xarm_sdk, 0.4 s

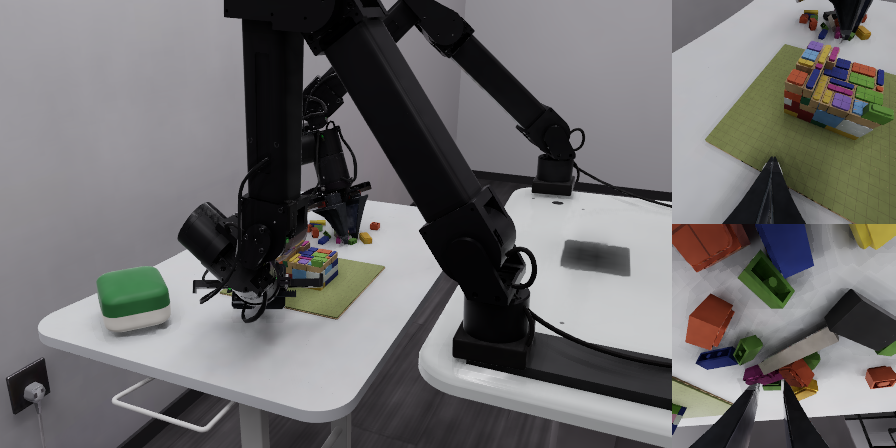R 323 -114 15, -33 11 -94, -32 -95 0, 22. L 345 154 16, 34 -75 -56, -91 -41 1, 0. Camera -72 841 409, 38 -86 -34, -91 -40 0
right.set_servo_cartesian([323.2, -114.5, 14.8, -179.9, 20.6, -18.7])
right.set_gripper_position(211)
left.set_servo_cartesian([345.1, 154.2, 15.5, 179.0, -55.6, -64.8])
left.set_gripper_position(0)

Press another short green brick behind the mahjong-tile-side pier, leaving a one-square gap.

right.set_servo_cartesian([323.3, -114.4, 14.4, -180.1, 20.7, -18.8])
right.set_gripper_position(98)
left.set_servo_cartesian([345.2, 154.0, 15.5, 179.0, -55.6, -64.8])
